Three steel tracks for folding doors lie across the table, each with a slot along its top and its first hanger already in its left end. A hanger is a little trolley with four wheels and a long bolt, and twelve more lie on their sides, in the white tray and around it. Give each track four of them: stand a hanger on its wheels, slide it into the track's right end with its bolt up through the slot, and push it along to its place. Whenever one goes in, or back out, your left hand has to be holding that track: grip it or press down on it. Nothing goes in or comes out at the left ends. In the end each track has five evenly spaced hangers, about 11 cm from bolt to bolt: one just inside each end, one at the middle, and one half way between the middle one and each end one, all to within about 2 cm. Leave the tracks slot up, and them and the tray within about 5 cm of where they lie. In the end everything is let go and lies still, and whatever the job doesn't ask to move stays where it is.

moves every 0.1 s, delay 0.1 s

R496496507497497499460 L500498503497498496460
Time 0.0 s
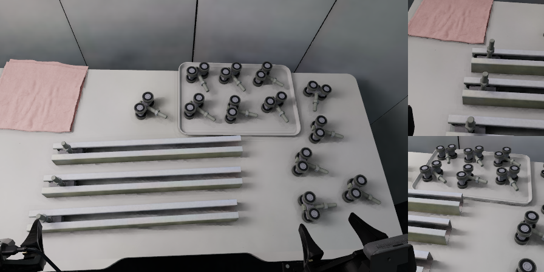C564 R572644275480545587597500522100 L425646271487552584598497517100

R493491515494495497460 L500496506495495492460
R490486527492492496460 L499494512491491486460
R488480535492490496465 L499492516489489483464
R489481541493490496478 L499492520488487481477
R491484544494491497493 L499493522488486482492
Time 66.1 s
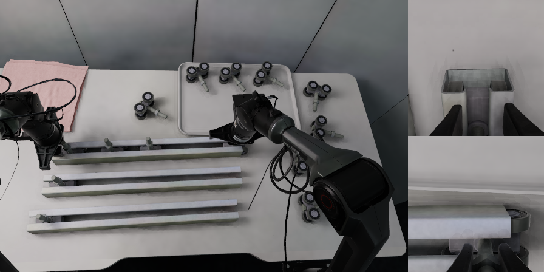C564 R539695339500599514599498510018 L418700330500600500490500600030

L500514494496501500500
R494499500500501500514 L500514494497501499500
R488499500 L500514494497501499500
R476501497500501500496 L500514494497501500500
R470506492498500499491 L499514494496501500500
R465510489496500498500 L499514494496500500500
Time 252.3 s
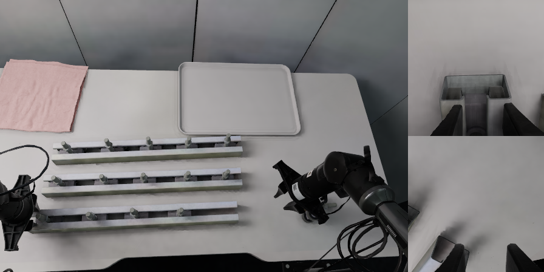C564 R568684295474597497556513418029 L411700284499600499493501600029

R537508498494518510500 L502506496
R536508497495518511500 L502506496
R533507497496517511500 L502507496
R522505496497512509500 L502507496
R517505495498510508500 L502506496
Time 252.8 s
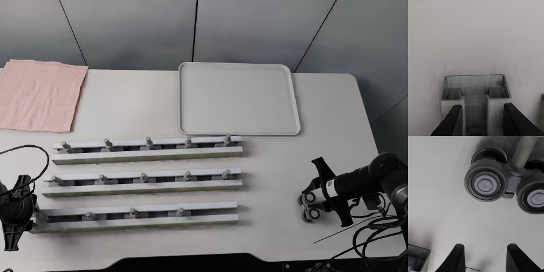C564 R584686297464593501532513406029 L411700284499600499493501600029

R514504495499509508500 L502506496
R513504495499508508500 L502506496
R510503495499507507500 L502506496
R506503495499506506500 L502506496
R503503495500505506500 L502506496
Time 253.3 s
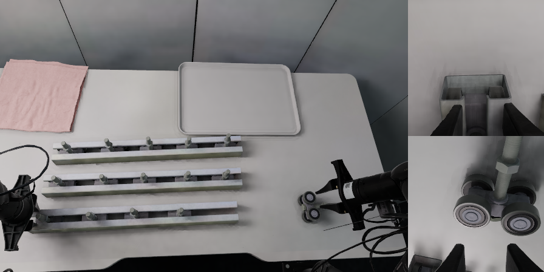C564 R592687296460591506520515403029 L411700284499600499493501600029

R502503495500504506500 L502507496
R502503496500504506500 L502507496
R502503495499504506500 L502506496
R501502496499504505500 L502506496
R498502496499503505500 L502506496
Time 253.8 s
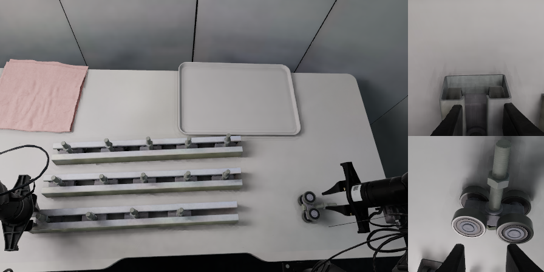C564 R596687296458590509514517402029 L411700284499600499493501600029

R496502497499501505500 L502506496
R494502497499500504500 L502506496
R493502497499500504500 L502506496
R493502497499501504500 L502506496
R493502497499501504500 L502507496
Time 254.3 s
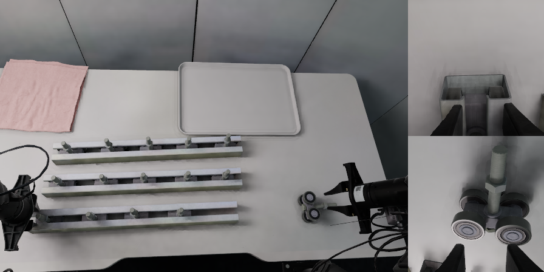C564 R596687296457590510513517402029 L411700284499600499493501600029

R494502497499500503500 L502507496
R495502497 L502506496
R496502497 L502506496
R498501498 L502506496
L502506496
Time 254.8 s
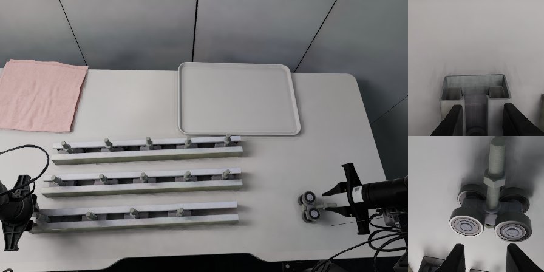C564 R595688295455589509513516402029 L411700284499600499493501600029

L502506496
L502506496
R508506501 L502507496
R515512502 L502507496
R520521503501500500500 L502506496
R523528506 L502506496
R516532508503500497500 L502506496
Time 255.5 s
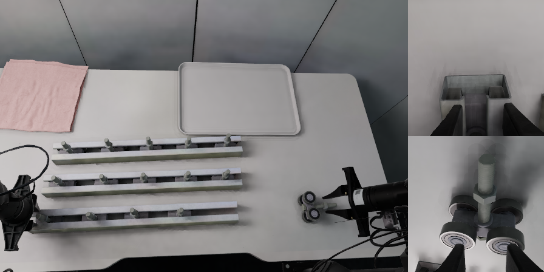C564 R598694294452587507512515402029 L411700284499600499493501600029

R508534508503501497500 L502506496
R502531507502501497500 L502506496
R498527505 L502506496
R499518504 L502507496
R500511503 L502507496
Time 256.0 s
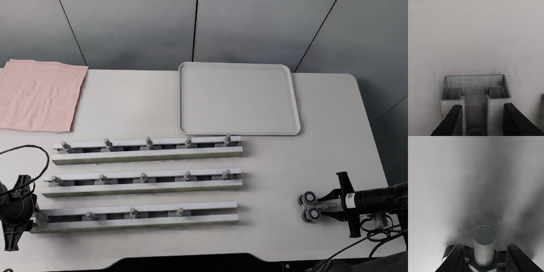C564 R599706296453588509511516402029 L411700284499600499493501600029

R501505503501499498470 L502506496
R501503502501499498470 L502506496
R501502502500499499484 L502506496
R501502502500499499483 L502506496
R501502502500499498483 L502506496
R501493502 L502506496
R501485502 L502506496
